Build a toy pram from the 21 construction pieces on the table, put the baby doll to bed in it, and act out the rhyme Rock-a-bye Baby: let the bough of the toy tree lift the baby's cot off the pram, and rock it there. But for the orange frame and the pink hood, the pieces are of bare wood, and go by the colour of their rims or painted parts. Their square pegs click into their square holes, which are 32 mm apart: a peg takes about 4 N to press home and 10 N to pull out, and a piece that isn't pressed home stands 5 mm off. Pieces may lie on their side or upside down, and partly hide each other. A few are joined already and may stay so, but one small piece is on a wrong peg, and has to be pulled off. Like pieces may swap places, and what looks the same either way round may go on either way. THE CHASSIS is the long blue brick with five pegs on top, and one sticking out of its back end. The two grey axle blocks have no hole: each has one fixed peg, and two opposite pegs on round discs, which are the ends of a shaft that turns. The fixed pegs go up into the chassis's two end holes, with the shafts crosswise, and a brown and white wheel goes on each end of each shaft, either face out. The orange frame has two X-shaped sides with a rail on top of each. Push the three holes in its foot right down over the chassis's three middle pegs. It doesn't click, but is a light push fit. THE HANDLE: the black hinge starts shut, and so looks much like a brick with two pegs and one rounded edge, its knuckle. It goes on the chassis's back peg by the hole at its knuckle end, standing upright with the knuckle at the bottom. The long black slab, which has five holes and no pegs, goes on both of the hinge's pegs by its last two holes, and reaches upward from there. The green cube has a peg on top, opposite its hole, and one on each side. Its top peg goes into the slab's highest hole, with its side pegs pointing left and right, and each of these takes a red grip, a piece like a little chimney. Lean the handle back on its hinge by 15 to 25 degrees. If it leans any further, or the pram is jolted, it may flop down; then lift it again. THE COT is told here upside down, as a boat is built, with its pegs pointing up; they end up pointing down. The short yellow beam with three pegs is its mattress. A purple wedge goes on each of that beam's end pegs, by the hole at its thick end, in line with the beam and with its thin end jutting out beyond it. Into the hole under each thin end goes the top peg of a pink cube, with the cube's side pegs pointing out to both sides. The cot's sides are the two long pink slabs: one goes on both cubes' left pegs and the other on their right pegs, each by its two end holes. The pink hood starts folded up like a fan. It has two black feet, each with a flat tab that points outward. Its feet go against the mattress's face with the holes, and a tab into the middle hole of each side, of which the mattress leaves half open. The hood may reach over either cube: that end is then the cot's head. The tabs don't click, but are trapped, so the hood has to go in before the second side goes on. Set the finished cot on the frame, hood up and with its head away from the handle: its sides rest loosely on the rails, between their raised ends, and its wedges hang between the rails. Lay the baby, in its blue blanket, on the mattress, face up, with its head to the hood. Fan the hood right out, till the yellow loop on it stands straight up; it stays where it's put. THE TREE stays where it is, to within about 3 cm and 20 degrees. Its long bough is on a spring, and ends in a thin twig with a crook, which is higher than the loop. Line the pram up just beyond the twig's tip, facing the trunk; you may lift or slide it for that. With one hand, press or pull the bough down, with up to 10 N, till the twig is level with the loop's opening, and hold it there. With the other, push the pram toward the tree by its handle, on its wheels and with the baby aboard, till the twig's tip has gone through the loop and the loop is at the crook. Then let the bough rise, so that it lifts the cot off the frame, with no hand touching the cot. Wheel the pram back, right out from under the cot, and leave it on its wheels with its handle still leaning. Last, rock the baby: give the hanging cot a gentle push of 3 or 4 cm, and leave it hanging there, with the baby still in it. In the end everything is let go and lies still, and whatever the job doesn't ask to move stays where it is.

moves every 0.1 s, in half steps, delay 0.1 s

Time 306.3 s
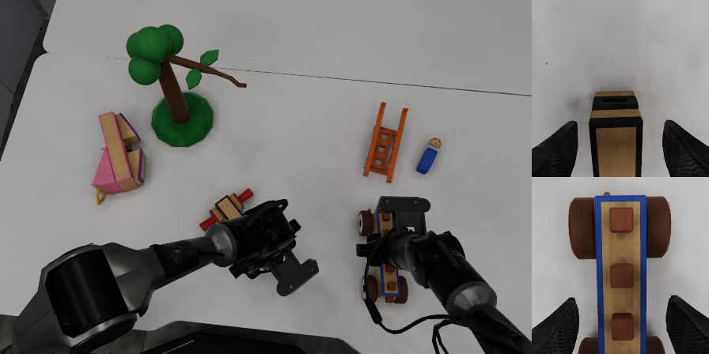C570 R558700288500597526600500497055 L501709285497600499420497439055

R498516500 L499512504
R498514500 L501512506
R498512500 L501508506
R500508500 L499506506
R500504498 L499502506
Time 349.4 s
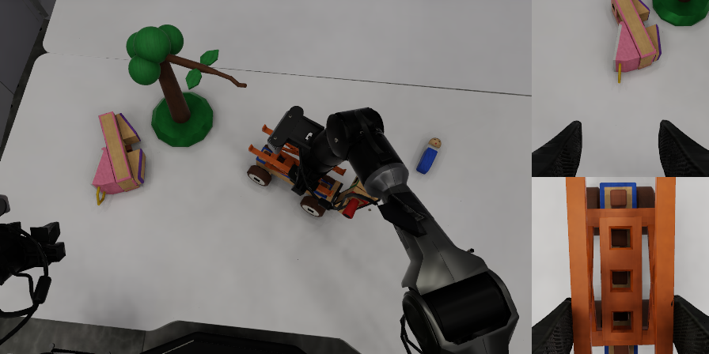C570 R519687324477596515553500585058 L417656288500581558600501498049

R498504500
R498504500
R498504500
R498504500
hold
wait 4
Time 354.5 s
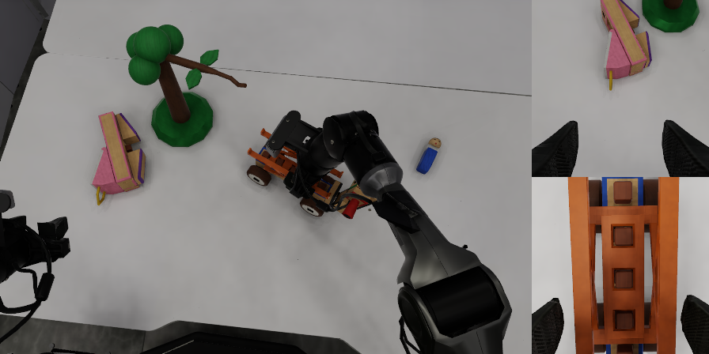C570 R519690323477597512553502585075 L421656292506580560600497493055

R532390511513510504500 L597484598521526468500
R546376519521518505500 L599482614525522466500
R578372504523532506500 L590484633529512465500
R601372488521544507500 L578488647531502465500
R620384463517552507500 L545510655528484475500
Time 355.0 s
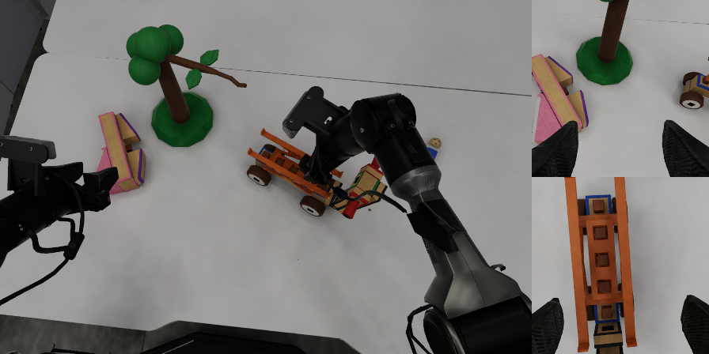C570 R526669324476594524560495580075 L439653313532566568595478477055

R626396450515556508500 L517532657525468482500
R625410431516556510500 L480568639514454498500
R623418420516558510500 L454594619504446510500
R619430406518560509500 L438610581491446520500
R581454434513542506500 L452582542489462520500
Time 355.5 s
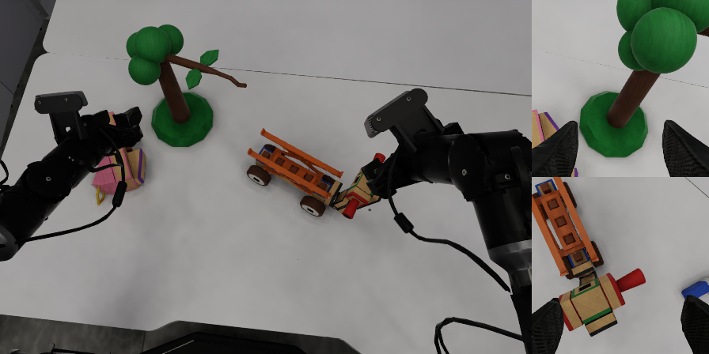C570 R550649311483590541585492552075 L440666342517556581597474497055

R578460429513542506500 L447592523481464523500
R583468412515548508500 L446598507477466524500
R597470385518560511500 L443610497472466529500
R591484372520564511500 L452598493476474524500
R582496369520562511500 L461582498480482517500
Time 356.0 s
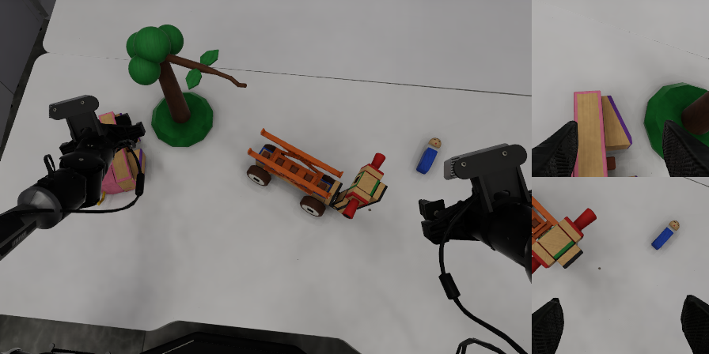C570 R568642291495584553598493520075 L428685346486566573596492526055

R566516378518558511500 L480548501489492510500
R555526390516552510500 L492524501495496505500
R538540411511542508500 L498508500
R529548427505534507500 L498506500
R516554447499522504500 L500508500
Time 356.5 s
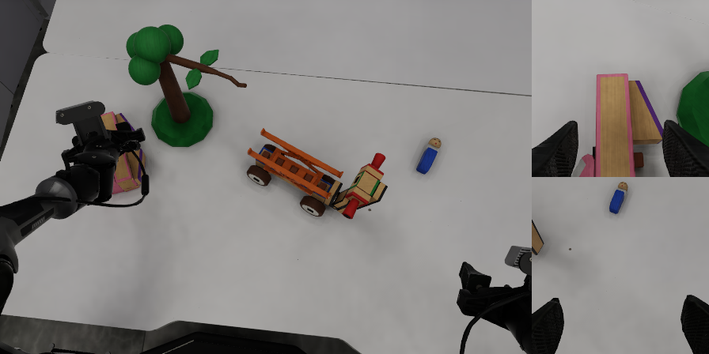C570 R579647268510579560599499485075 L424692346478570568595500531055

R508556460492514503500 L500508498
R505536479494508503500 L500506498
R505516491498506500500
R506500497
R504496499
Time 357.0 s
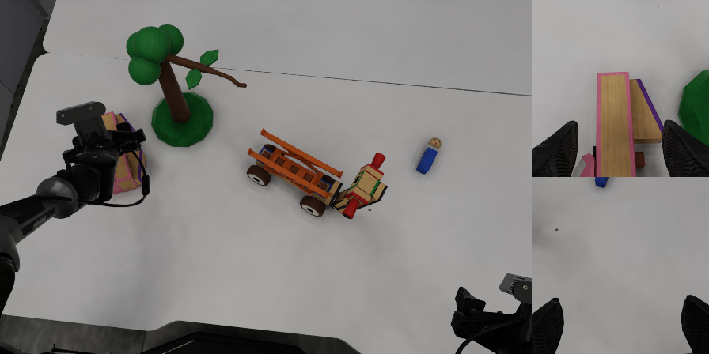C570 R580655261512582556597501477075 L424693345478570568595500531055

R504496499
R502498500
R502498502
hold
hold
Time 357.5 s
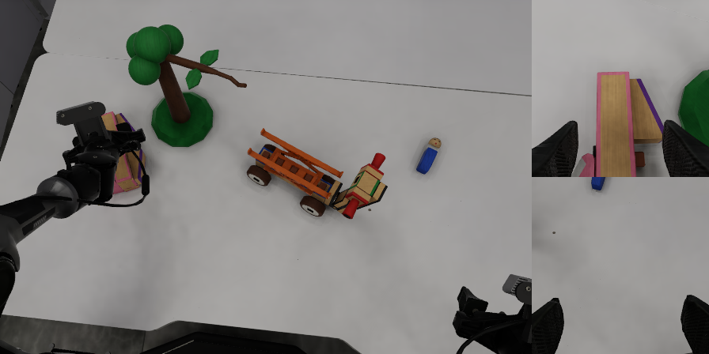C570 R580655261514581557597501476075 L424693345478570568595500531055

hold
hold
L497508505
L493516507500498500500
L492520511
L492516513500498500500
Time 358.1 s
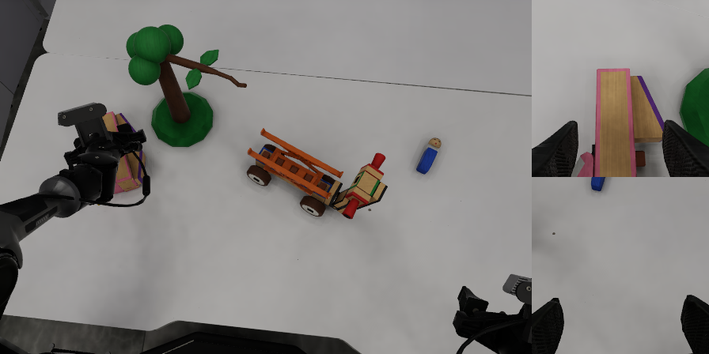C570 R580655261514581557597501476075 L424695346477571567595500532055

L493516517
L493516519
L495516519
L498510514
L500508514
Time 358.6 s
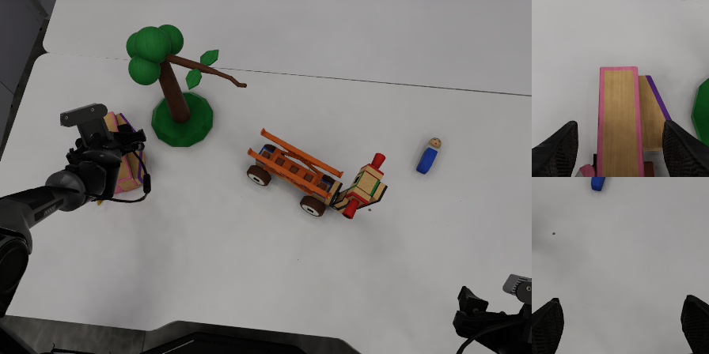C570 R580655261514581557597501476075 L422700348476571566594501534055

L500508514
L499510516
L500508512
L500506512
L502506512
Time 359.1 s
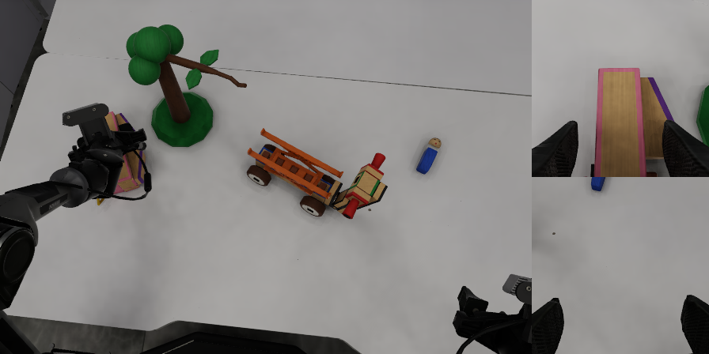C570 R580655261514581557597501476075 L422702349476571566594501534055

L502502510
L503500508
L503498506
L503498506
L503498506
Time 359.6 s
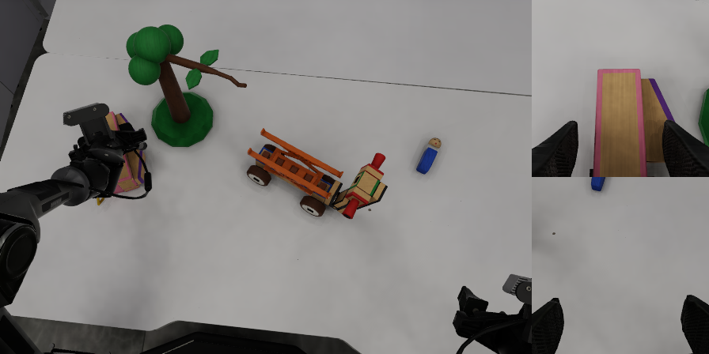C570 R580655261514581557597501476075 L421703350476571566594501534055

L503498506
L503498504
hold
hold
hold
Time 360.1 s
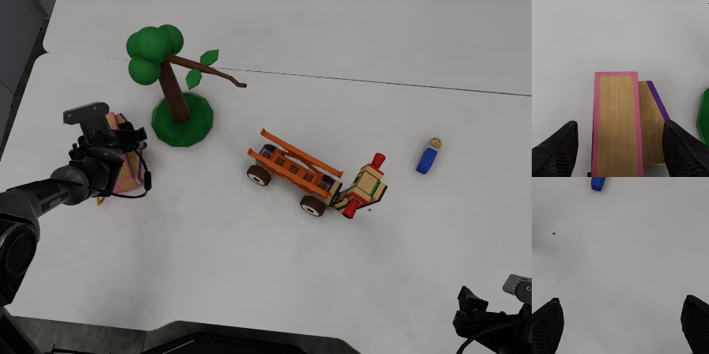C570 R580655261514581557597501476075 L422703351477571567594500533055

hold
L498498502
L496498503
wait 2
L500500500500500502465
L500500500500500502465
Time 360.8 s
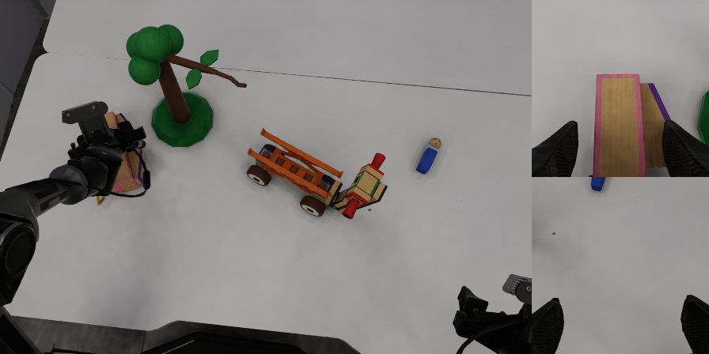C570 R580655261514581557597501476075 L421703351477571567594500533049

L500500500500500502478
L498500500500500502490
L498500500500500502490
L498500500500500502490
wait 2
L498492500
L498486500
L498472500
L498460500
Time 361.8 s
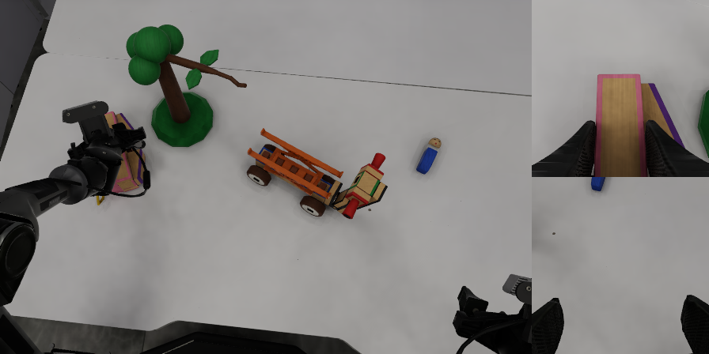C570 R580655261514581557597501476075 L421703351476571567595501532031

L502448500
L507438503
L507446507505498495490
L507460507505500495490
L507472505506500497490
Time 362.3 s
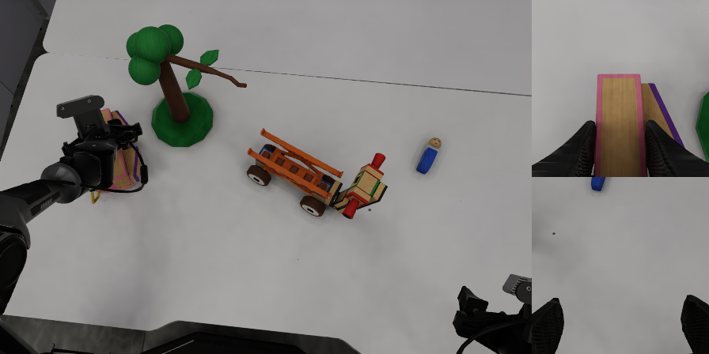C570 R580655261514581557597501476075 L420698350475572565594503533031

L507476505506500497490
L507476505506500497490
L507474505506500497490
L507478505506500497490
L505486503
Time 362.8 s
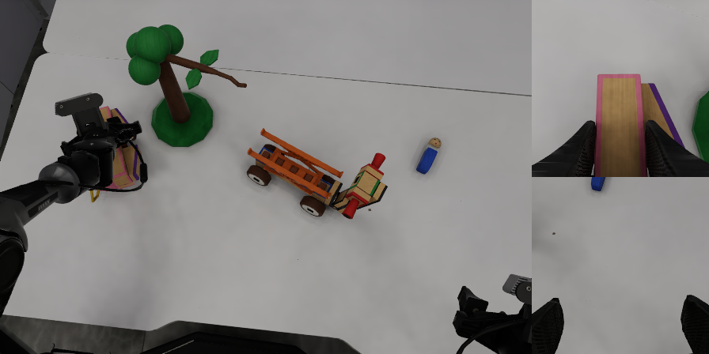C570 R580655261514581557597501476075 L421696350476571566594502533031

L502494502
hold
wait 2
L506482497500504502490
L511462492501508506490
L524448476503522518490
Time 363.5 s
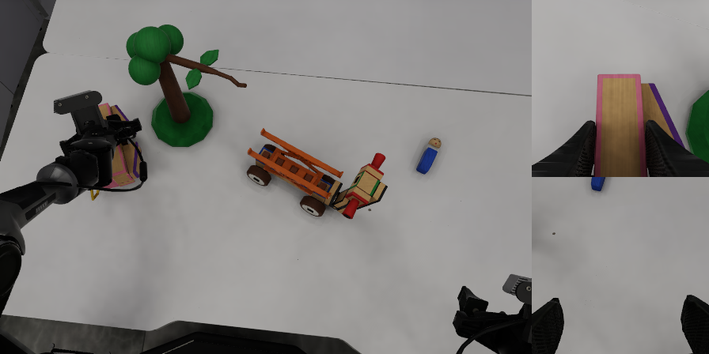C570 R580655261514581557597501476075 L422693351476570567595501532031

L534444460505532530490
L545444442508544539490
L550446431512552547490
L553442429516558552490
L553440429521560553490
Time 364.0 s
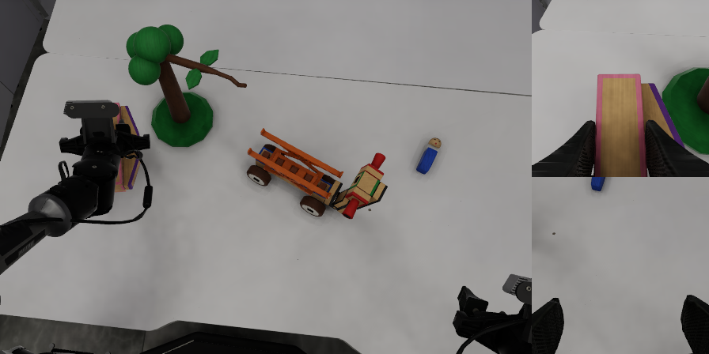C570 R580655261514581557597501476075 L431679342482561578598519508031

R485486521500486502460 L553442429525560553490
R470472543500474502460 L551444427528558550490
R452458564500460502469 L551450429530558550490
R441454574500452502488 L551452429534558549490
R428452584502446502500 L554456433536558549490
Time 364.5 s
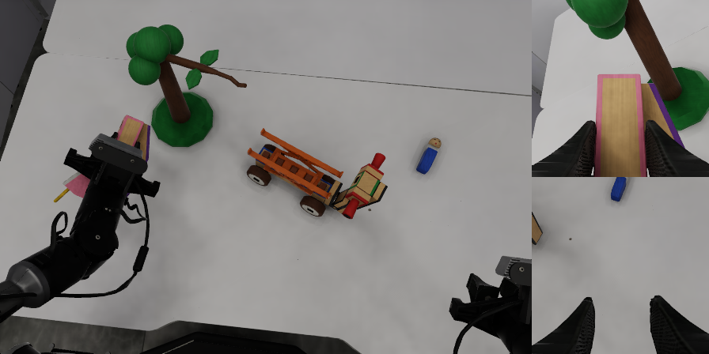C570 R576650268506581559599501489032 L443666327502542591583550475031

R418454592503440504500 L556460432540556546490
R400460597501434504500 L561466438542556546490
R388464599501430504500 L563472439544556546490
R377480591501426504500 L570480444544556546490
R370494584499426504500 L575486450544556546490
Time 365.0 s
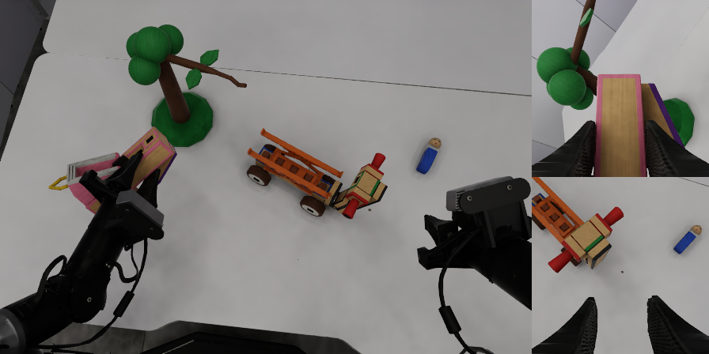C570 R559642289480580557595502532031 L456659314531522592550579464031

R361514569497426507500 L582500454542556546490
R355530558495426507500 L586510458542556546490
R352546540493428509500 L591532459536556545490
R353556528493430509500 L593546459531558544490
R359562515494434511500 L584556458526554536490
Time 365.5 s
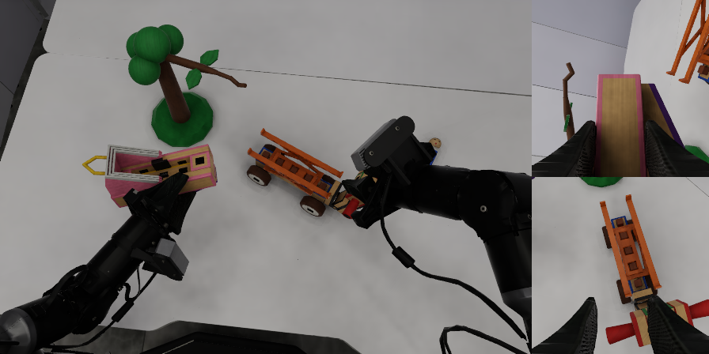C570 R531648304453580538568506573031 L474659305561513578511596475031

R363562506494438511500 L577558459521552531490
R378558495494446511500 L563552462518548523490
R389554489494452511500 L555548465515544518490
R415546487496466511500 L545542464510540513490
R433538488497478509500 L539540465508536511490
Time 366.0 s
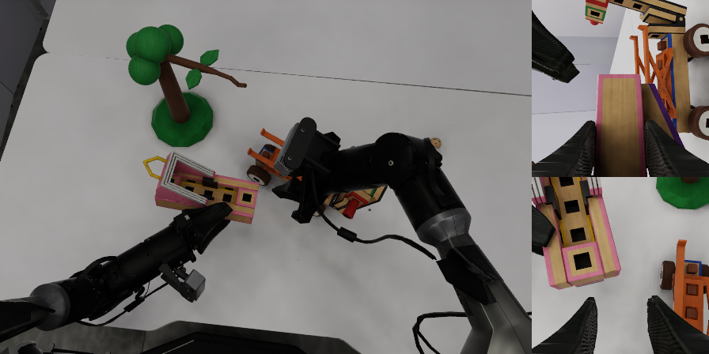C570 R506662307439578514536512592031 L488671296582520554485598487031

R460518492499488506500 L523526478505522505490
R479504495501494504500 L513512490504512501490
R491496497 L504504499
R496492499
R496492499 L499502504
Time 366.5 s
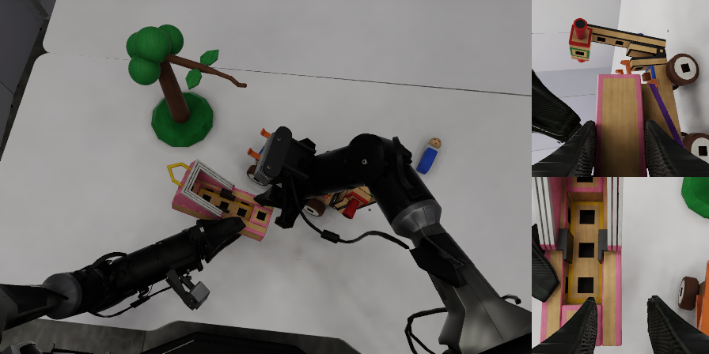C570 R500667305437577509530514595031 L492675292587522543479597491031

R496492499 L499502504
R496492499
R498494498
R500496498
hold
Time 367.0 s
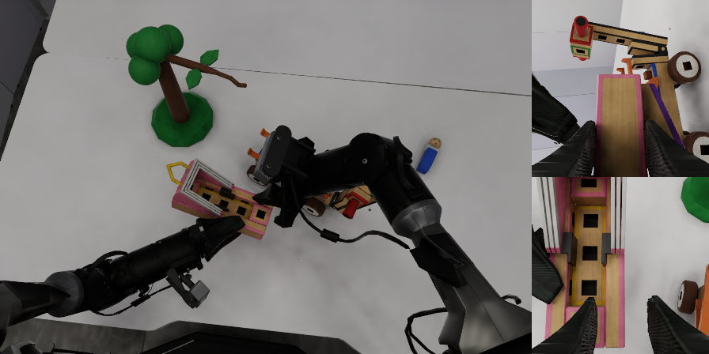C570 R500666306436576509529514595031 L491675293587521544480598492031

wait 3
R497506496
R491510493498502500500
R491514493
R491516491496504499500
R486522498
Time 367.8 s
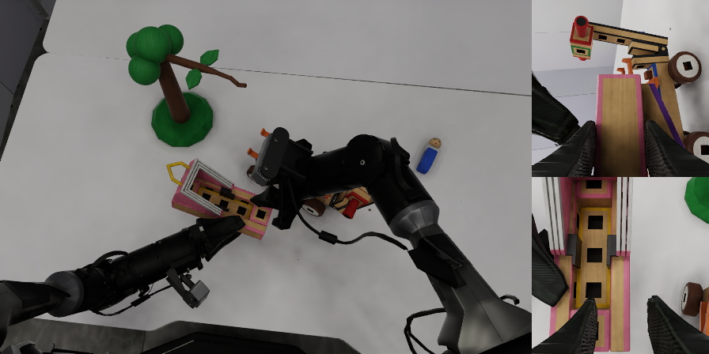C570 R498666305435576508528514595031 L491675293587521544480598492031

R482526501
R484528503
R486528502
R488526502
R488526502
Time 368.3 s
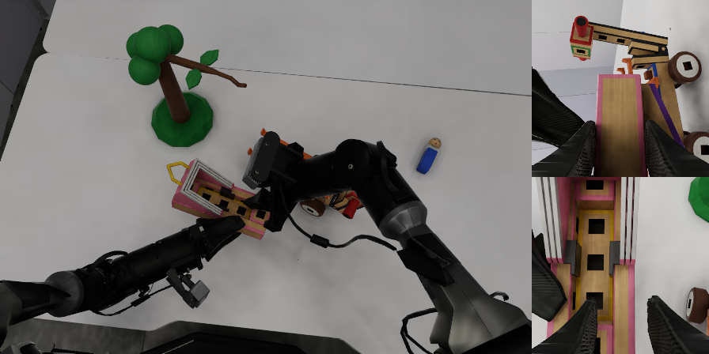C570 R495669305435576508529514595031 L491675293587521544480598492031

R490522502
R490522502
R490524502
R492520501
R496516501
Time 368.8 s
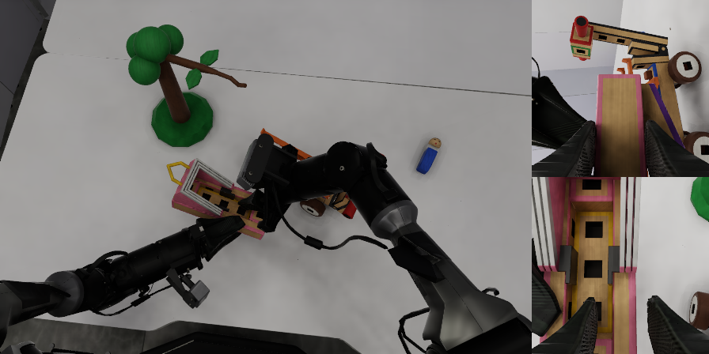C570 R493672305435576508529514595031 L491675293587521544480598492031

R500512500
R500512500
R500512500
R500510500
R500506500
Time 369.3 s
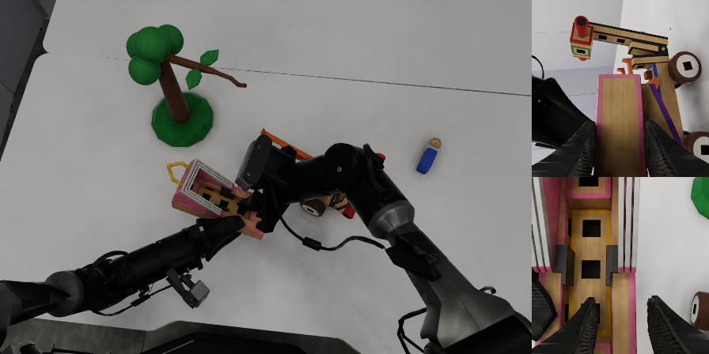C570 R493673305436576509530514594031 L491675293587521544480598492031

hold
hold
hold
R500500500500500500476
R500500498500500500476
R500500498500500500489
